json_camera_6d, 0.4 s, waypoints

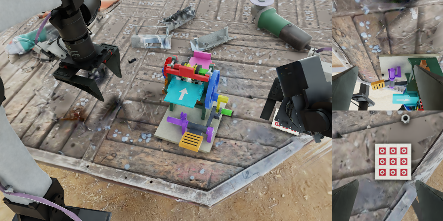R 311 18 596, 36 -13 92, 89 34 -30, 86. L -150 -66 599, 8 62 78, 38 -75 55, 85. Camera 558, -8 -62 -78
{"right": {"position": [0.311, 0.018, 0.596], "rotation": [0.278, -0.931, -0.237, 0.889, 0.343, -0.302], "gripper": 0.086}, "left": {"position": [-0.150, -0.066, 0.599], "rotation": [-0.921, -0.254, 0.296, 0.381, -0.745, 0.547], "gripper": 0.085}}

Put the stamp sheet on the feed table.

{"right": {"position": [0.316, 0.037, 0.604], "rotation": [0.267, -0.946, -0.183, 0.892, 0.315, -0.326], "gripper": 0.087}, "left": {"position": [-0.150, -0.066, 0.599], "rotation": [-0.921, -0.254, 0.296, 0.382, -0.744, 0.548], "gripper": 0.085}}
